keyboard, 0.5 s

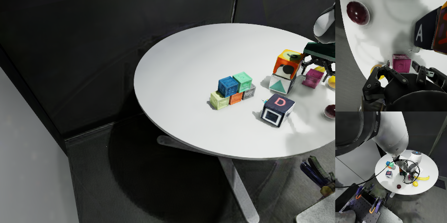R 570 610 748, 0 100 0, -72 0 69, 80. Camera 649, -5 72 69, 100 7 0

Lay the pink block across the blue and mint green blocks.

> a1 r1 s1 x68
